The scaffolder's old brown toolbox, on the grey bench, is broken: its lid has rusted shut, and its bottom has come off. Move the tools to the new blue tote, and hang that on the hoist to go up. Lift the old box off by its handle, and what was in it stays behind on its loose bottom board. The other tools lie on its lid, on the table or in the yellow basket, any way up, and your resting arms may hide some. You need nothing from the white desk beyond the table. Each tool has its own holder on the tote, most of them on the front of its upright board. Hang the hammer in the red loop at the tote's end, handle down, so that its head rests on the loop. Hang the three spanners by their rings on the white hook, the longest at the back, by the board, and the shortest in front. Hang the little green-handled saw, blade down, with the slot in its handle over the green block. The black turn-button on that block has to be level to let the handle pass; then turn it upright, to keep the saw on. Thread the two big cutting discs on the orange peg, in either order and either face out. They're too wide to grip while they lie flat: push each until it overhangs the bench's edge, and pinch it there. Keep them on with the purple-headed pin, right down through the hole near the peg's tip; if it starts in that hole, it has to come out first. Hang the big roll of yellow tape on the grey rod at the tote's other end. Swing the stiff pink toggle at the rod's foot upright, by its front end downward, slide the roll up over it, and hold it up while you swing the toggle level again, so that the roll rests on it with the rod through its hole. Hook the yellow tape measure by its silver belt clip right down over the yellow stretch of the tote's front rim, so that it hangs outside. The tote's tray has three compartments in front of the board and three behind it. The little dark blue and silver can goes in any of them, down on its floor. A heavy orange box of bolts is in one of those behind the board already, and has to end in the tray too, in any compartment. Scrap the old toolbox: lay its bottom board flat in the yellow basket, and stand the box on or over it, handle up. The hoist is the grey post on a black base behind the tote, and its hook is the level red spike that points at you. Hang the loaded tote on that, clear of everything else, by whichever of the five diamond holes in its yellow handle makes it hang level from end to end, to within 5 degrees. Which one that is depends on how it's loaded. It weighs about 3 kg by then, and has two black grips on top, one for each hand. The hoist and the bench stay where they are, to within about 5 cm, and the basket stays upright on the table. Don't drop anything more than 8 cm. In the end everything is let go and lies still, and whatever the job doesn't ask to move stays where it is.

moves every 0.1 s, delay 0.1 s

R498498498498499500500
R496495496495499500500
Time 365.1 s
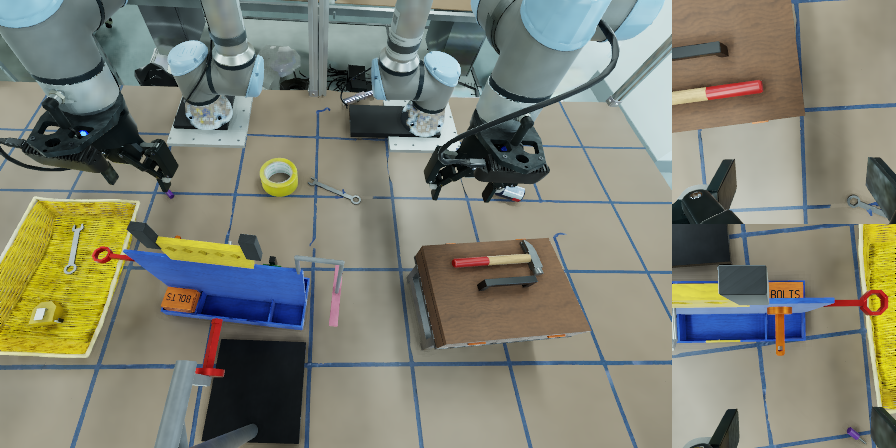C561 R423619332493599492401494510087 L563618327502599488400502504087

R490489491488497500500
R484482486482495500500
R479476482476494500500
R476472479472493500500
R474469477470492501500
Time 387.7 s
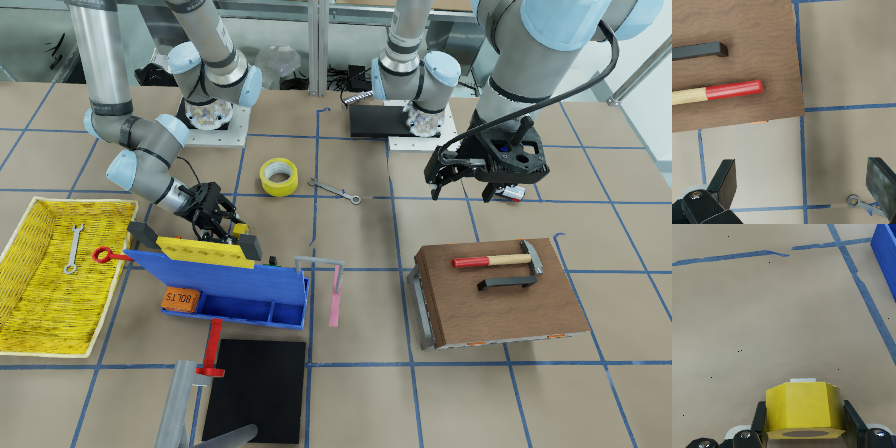C561 R447698351564576490485500401051 L563618327502599488400502504087

hold
R501495500
R501491500
R501482499500501500490
R501474498500503501490
R502474494500509501490
R503477491500516501490
R504483487500522500490
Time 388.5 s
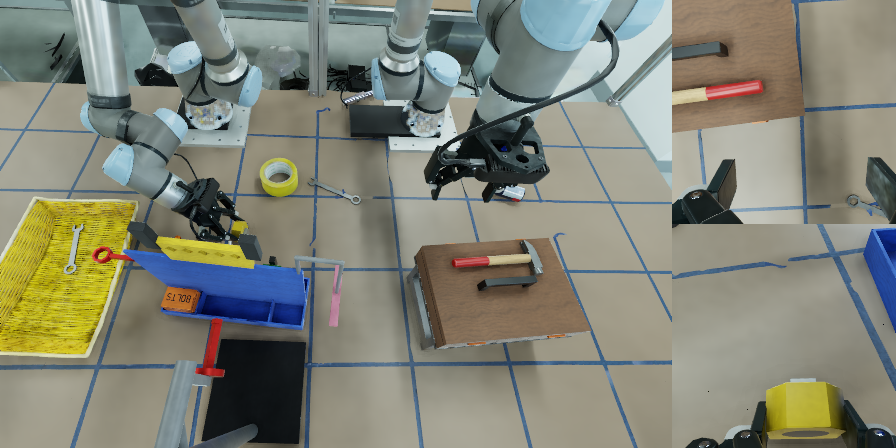C561 R447694350563577489482500402051 L563618327502599488400502504087

R505488485500527500490
R506491484499530500490
R506493483499532500490
R506494483499532500490
R506495483500533500490
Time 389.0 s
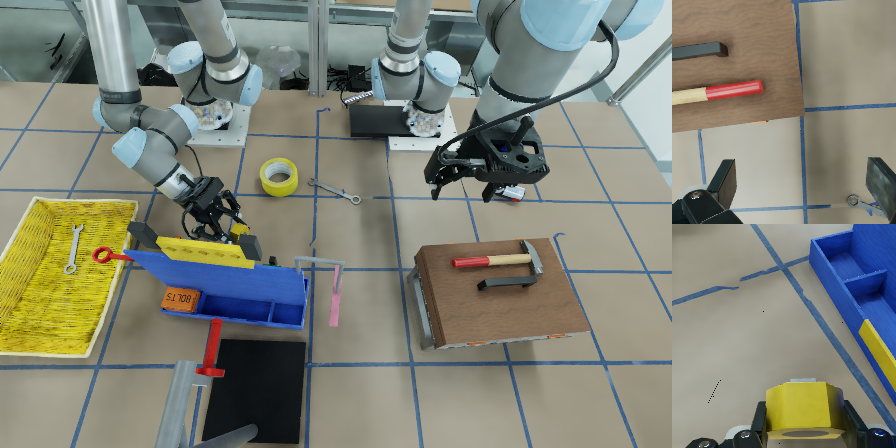C561 R448690345557577472456500410051 L563618327502599488400502504087

R506495483500533499490
R506495483500533499490
R506495483500533499490
R506495483500533500490
R506495483500533500490
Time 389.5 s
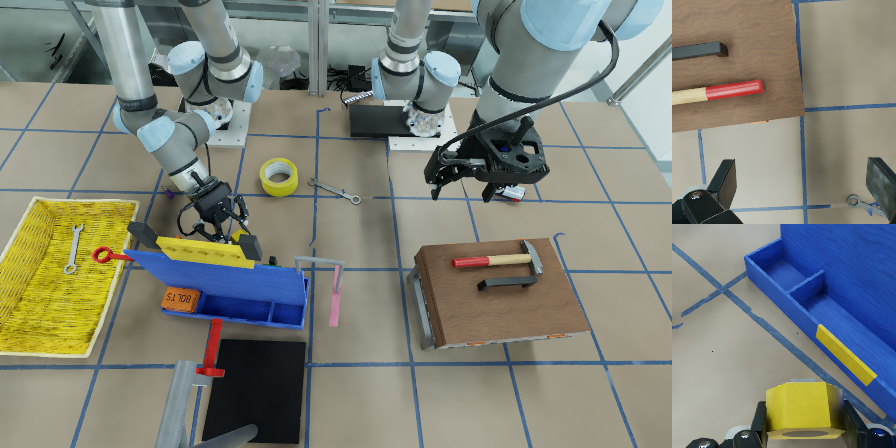C561 R450689340545577454428500431051 L563618327502599488400502504087

R506495483499532500490
R504496487499525500490
R504496487499524500490
R503496488499522500490
R503496489499521500490
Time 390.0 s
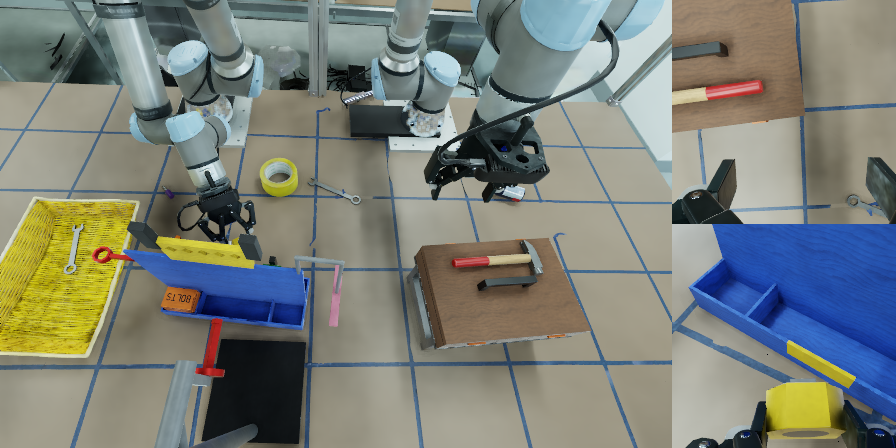C561 R451688336529577443411500455051 L563618327502599488400502504087

R503496489499520500490
R503496489499519500490
R503497490500518500490
R503497491500517500490
R503497492500516500490
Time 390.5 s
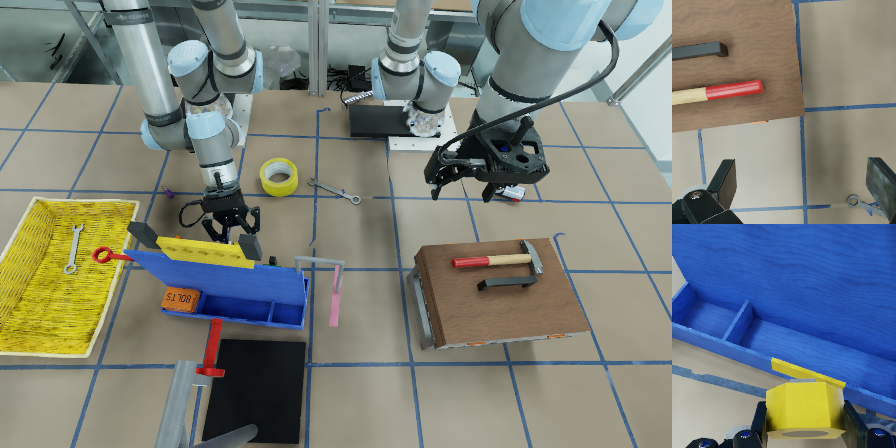C561 R452687332516577438403500474051 L563618327502599488400502504087

R502498493500514500490
R502498493500513500490
R502498494500512500490
R502498494500511500490
R502498495499510500490
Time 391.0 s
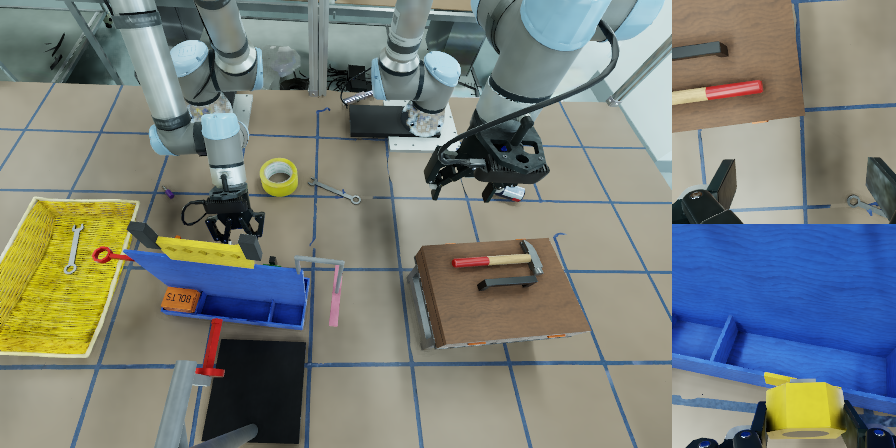C561 R453686330507577437401500489051 L563618327502599488400502504087

R501498496499508500490
R501499496499507500490
R501499496500507500490
R501499496500507500490
R501499496500507500490
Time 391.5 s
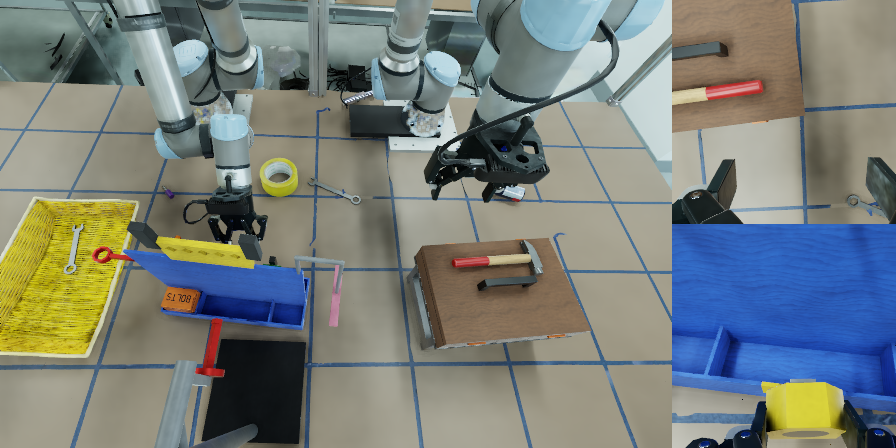C561 R453686329502577436400500498051 L563618327502599488400502504087

R502498496500508500490
R502498496500508500490
R502498496500508500490
R501498496500508500490
R501499496500507500490
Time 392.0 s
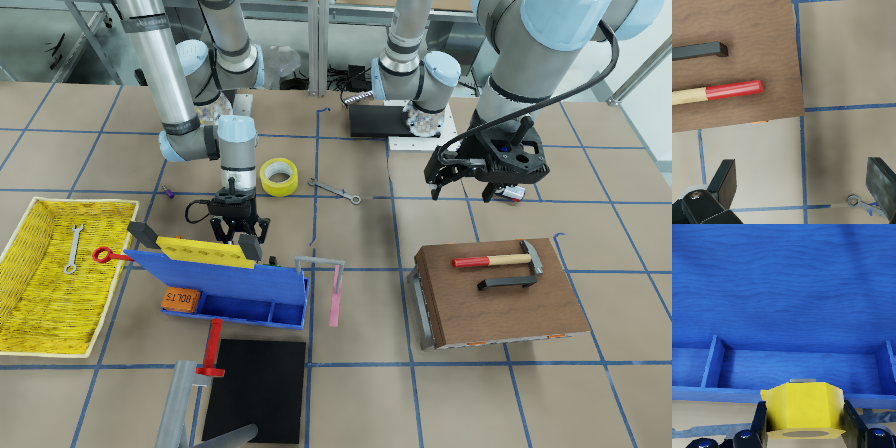C561 R453686328497577436400500505051 L563618327502599488400502504087

R501499497500505500490
R501499498500503500490
hold
hold
hold
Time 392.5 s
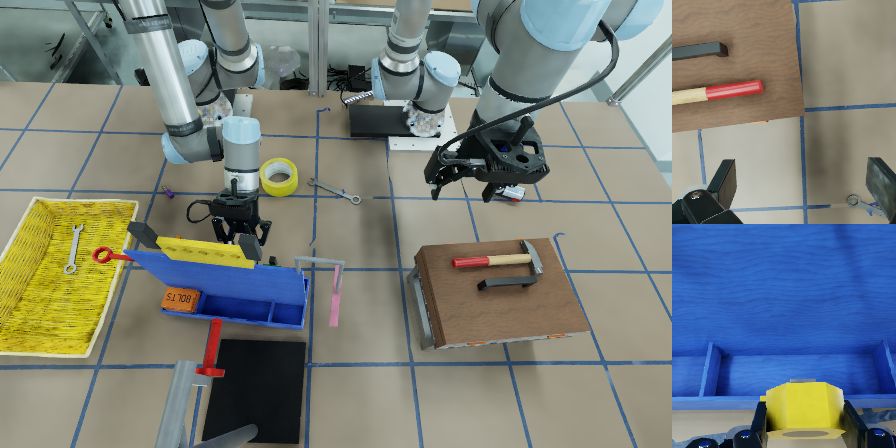C561 R453685327494577436401500510051 L563618327502599488400502504087

hold
R500502500
R500504499
R500508499
R499510498
R499509498
R499510499
R499510499
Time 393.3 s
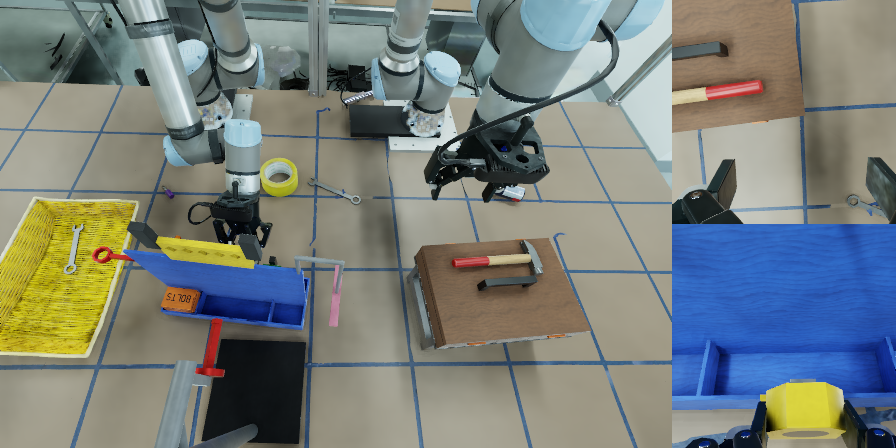C561 R454688327493577437401500511051 L563618327502599488400502504087

R499508499
R499508498
R499507498
R499507498
R499508498
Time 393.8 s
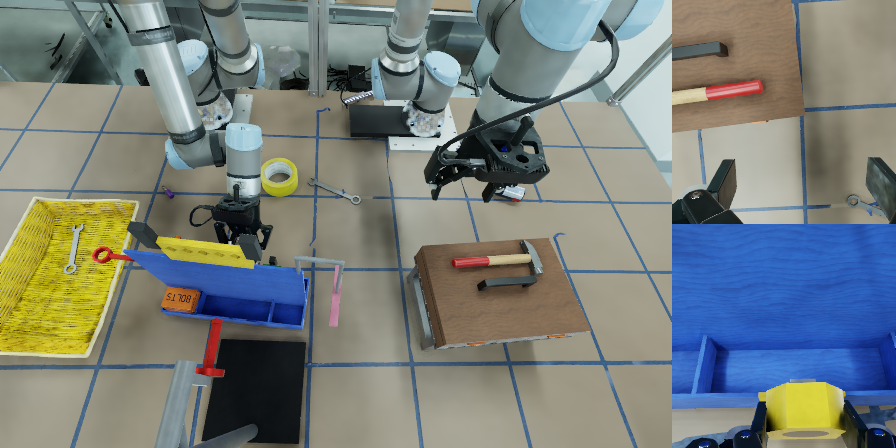C561 R454690326493577436401500511051 L563618327502599488400502504087

R499508498
R499508499
R499508499
R499507500
R499507501
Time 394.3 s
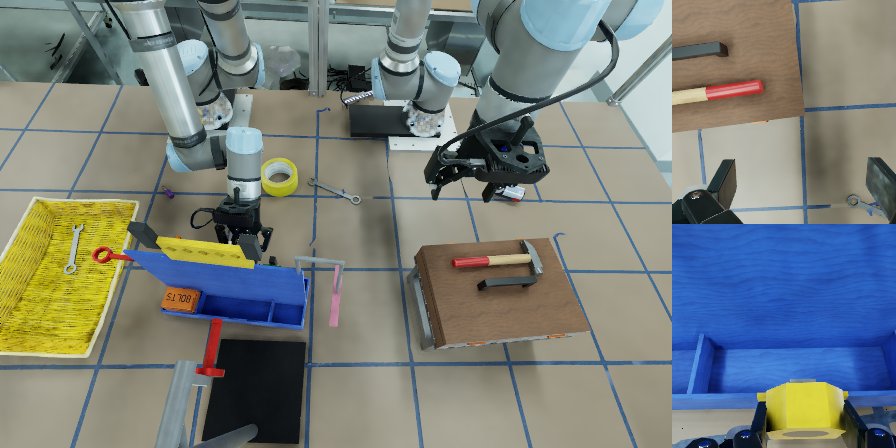C561 R453692326493577436401500511051 L563618327502599488400502504087

R499507501
R500506501
R499506501
R499505501
R499505501
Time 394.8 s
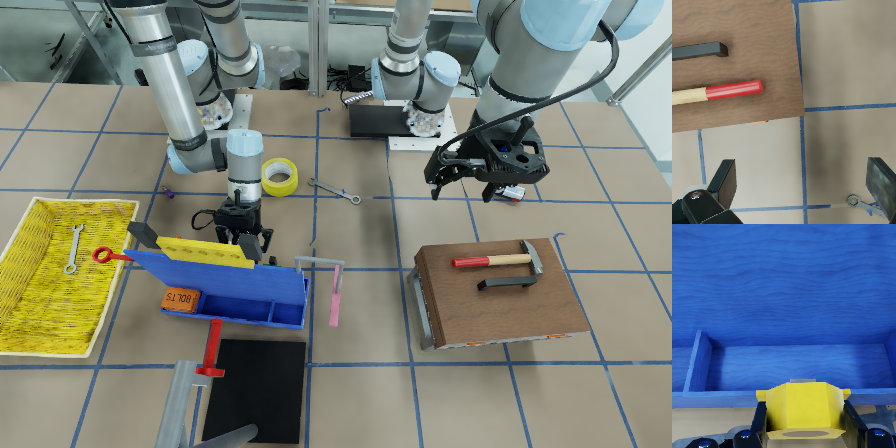C561 R453694326493577436401500511051 L563618327502599488400502504087

R499505501
R499505501
R499505501
R499505501
R499505501
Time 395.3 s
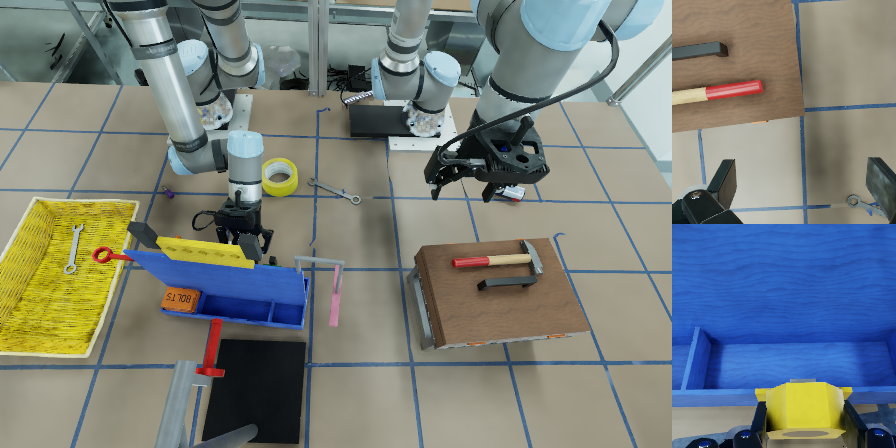C561 R453695326493577436401500511051 L563618327502599488400502504087

R499506501
R499506501
R499505501
R499504501
R499502501
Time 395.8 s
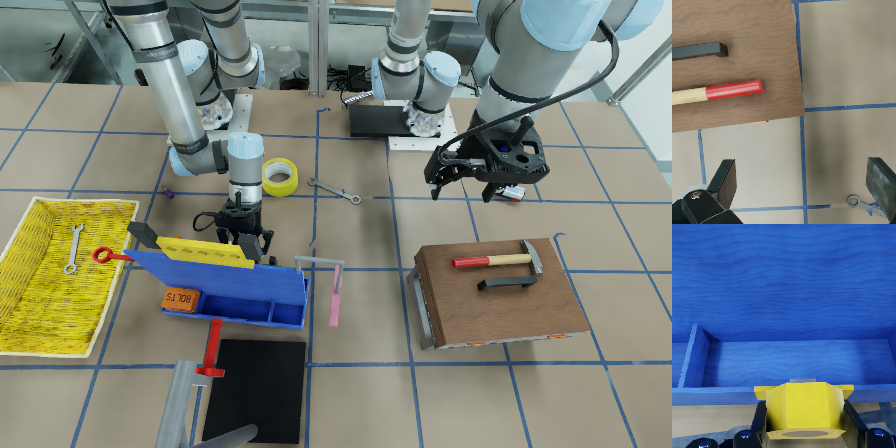C561 R453696326493577436401500511051 L563618327502599488400502504087

R500502501
hold
hold
R500501501500500500520
R499501501500500500520
R500496502500500500520
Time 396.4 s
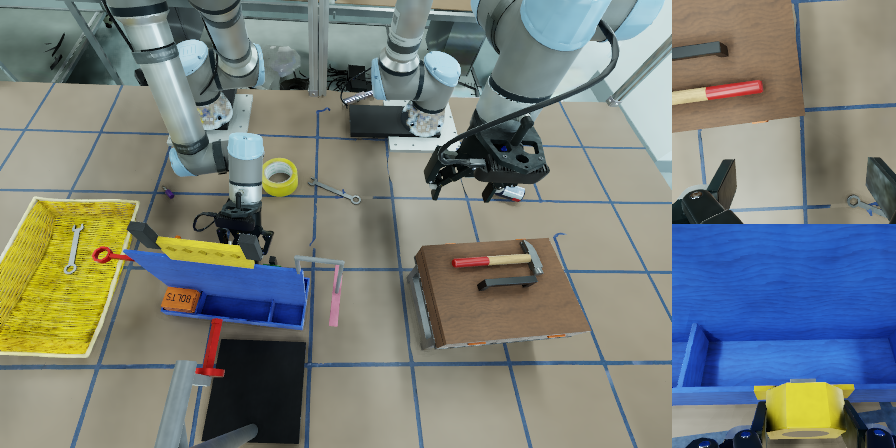C561 R453696326493577436401500511051 L563618327502599488400502504087

R500492503500500500520
R500472508500500500517
R501452512
R501456512
R501466509
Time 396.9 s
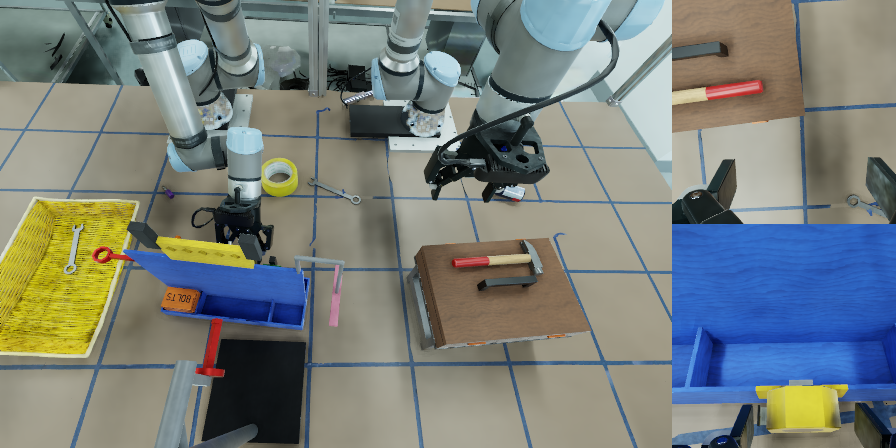C561 R453691327493577436401500511070 L563618327502599488400502504087

R500479506
R500489504
R500494502
R500497501
R500498501
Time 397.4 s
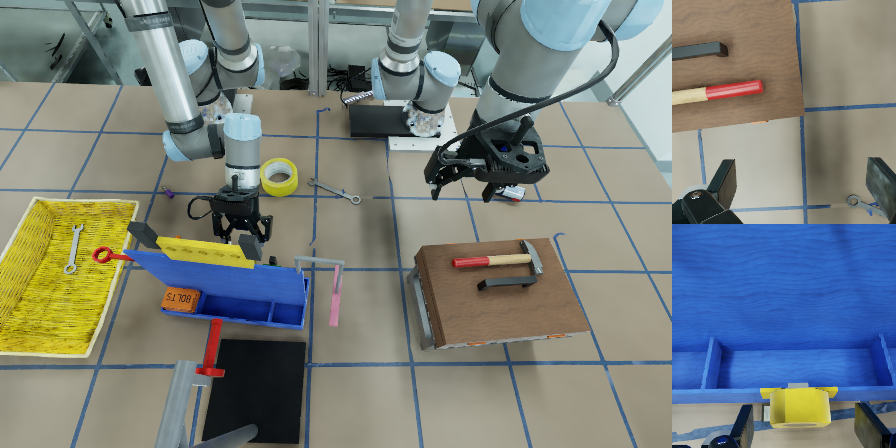C561 R454685329493577436401500511070 L563618327502599488400502504087

hold
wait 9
R502494504503500501500
R504488509505500502500
R509472522512499505500
R513458532518498507500
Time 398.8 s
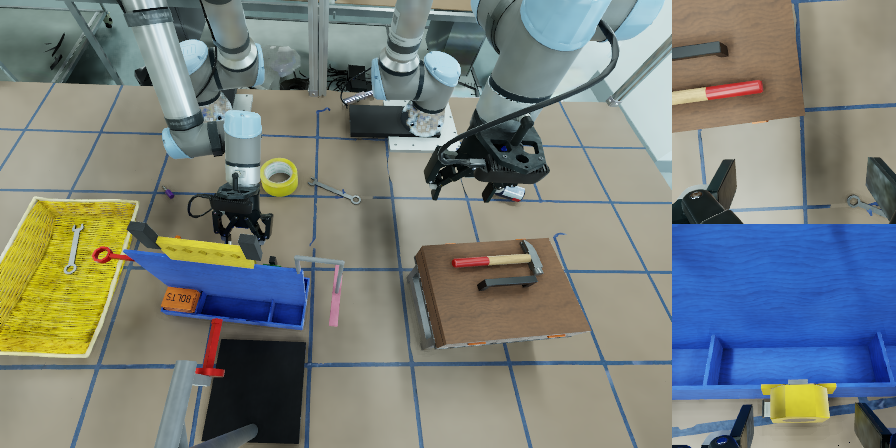C561 R454684330493578438401499511070 L563618327502599488400502504087

R517445543524498509500
R519435551527497511500
R515447542522498509500
R510461531515498506500
R505477518509499504500
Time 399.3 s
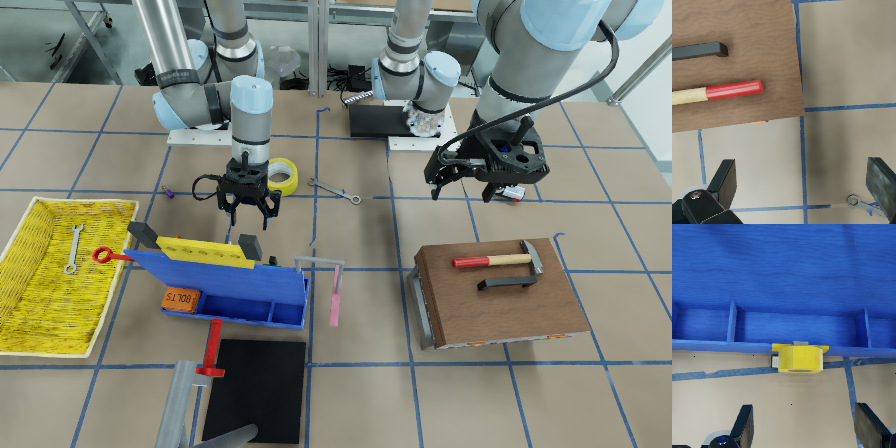C561 R459669342487589457401489507070 L563618327502599488400502504087

R502488509504500502500
R501494504
R501497501
R501498500
hold
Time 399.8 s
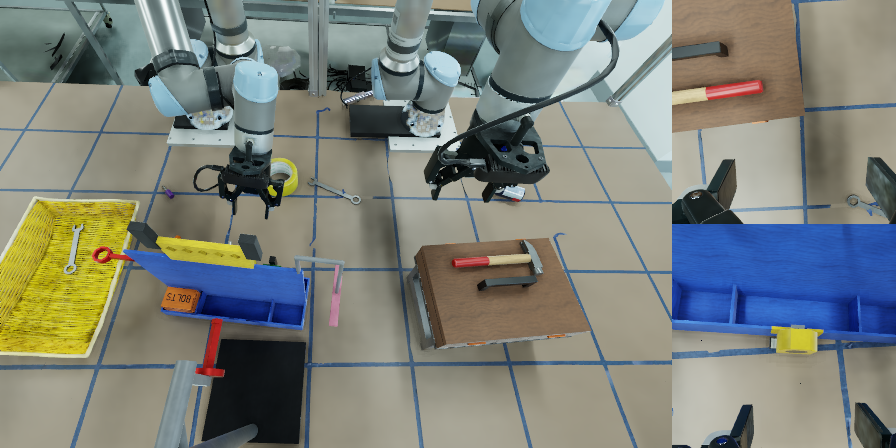C561 R460665345485591462401486506070 L563618327502599488400502504087

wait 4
R507503502502496501500
R528512510509487503500
R556526524518473507500
R587541543529458511500
R610552566537444515500
R591543558531453512500
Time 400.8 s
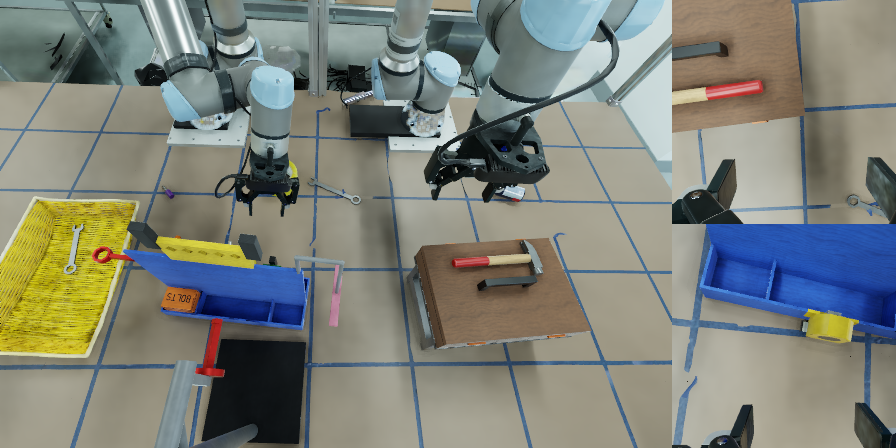C561 R472670350487595471403482485070 L563618327502599488400502504087

R596546576535447513500
R593545590537445514500
R572535575530456511500
R569534583531455511500
R559529580528459510500
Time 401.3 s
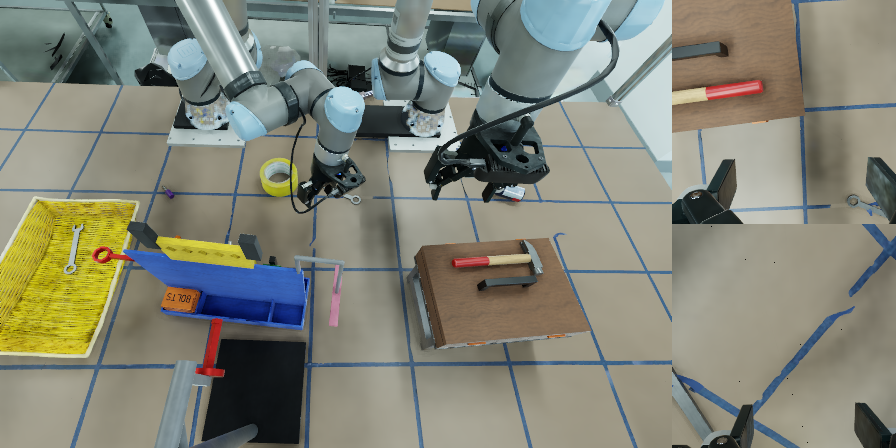C561 R501683371482598498429486432070 L563618327502599488400502504087

R547523570524466509500
R532517551517476506500
R519511532511485504500
R509507518506492502500
R504504509503496501500
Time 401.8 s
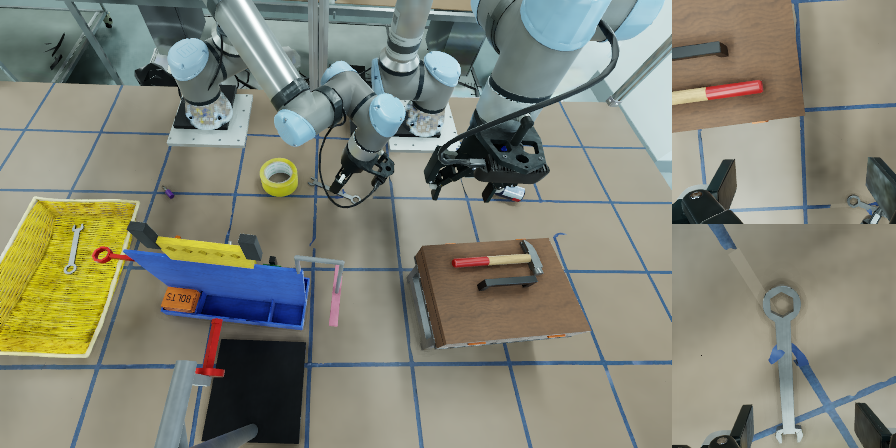C561 R514688389473596512454499411070 L563618327502599488400502504087

R502503505
R501502503
R500502502
hold
hold
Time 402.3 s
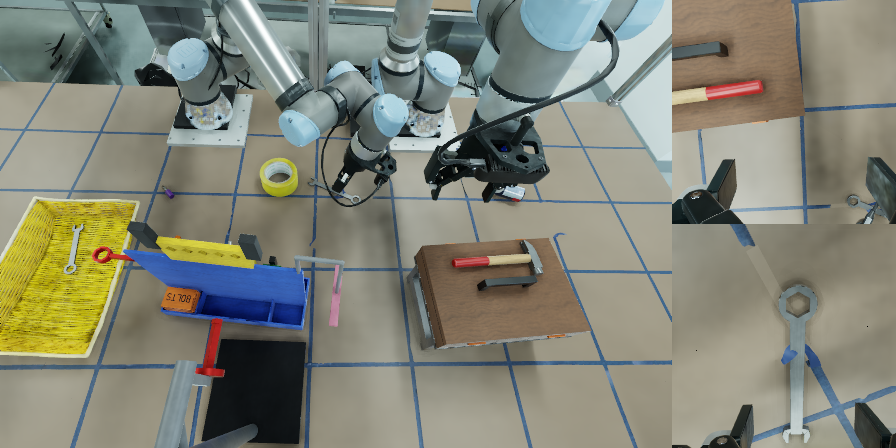C561 R515689391472595513457500410070 L563618327502599488400502504087

hold
hold
R499504500500500500480
R499506500500500500480
R498511501500501500480
R498513501
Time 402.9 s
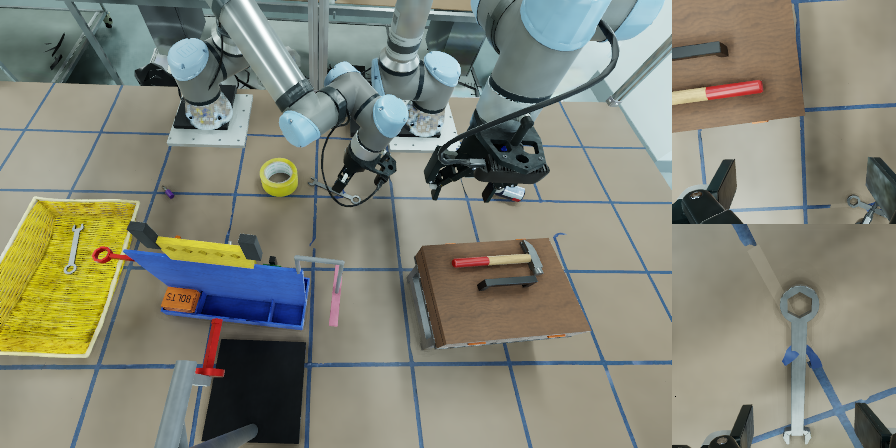C561 R515690391472595513457500410064 L563618327502599488400502504087

R498515501500501500492
R498515501
R498512500
R498511500
R498511500
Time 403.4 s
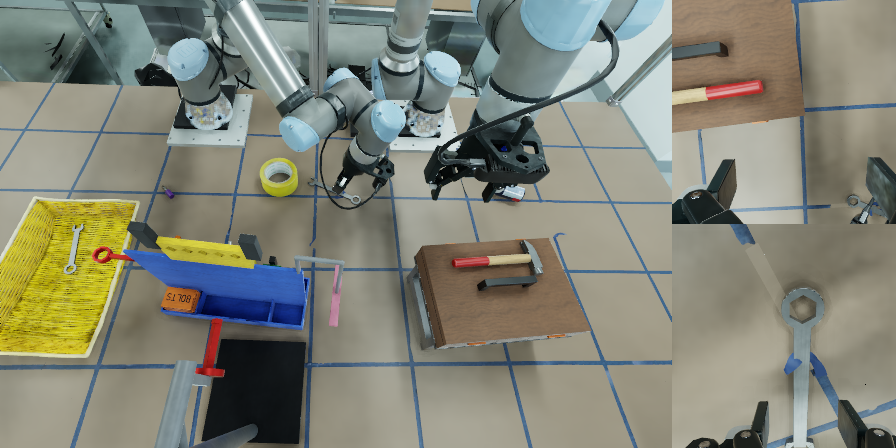C561 R514694391472595513456500410051 L563618327502599488400502504087

R498510500
R498510500
R498510500
R498509500
R498507500
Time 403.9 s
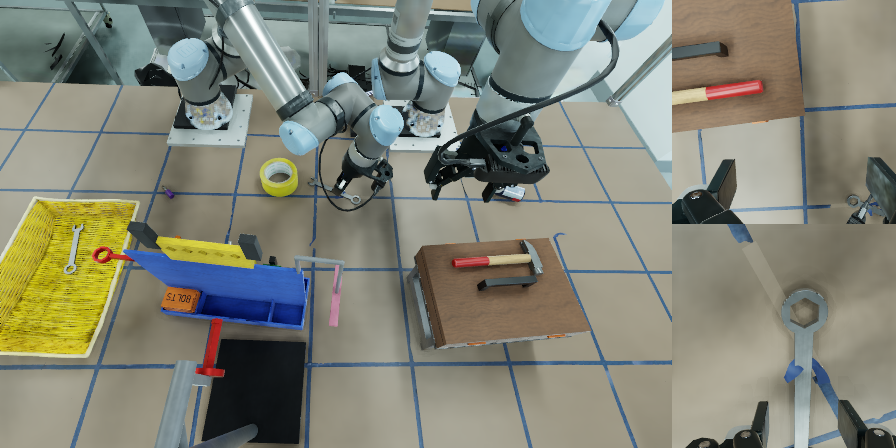C561 R514697392472595514456500410051 L563618327502599488400502504087

R498506500
R498506500
R498505500
R499505499
R499505499
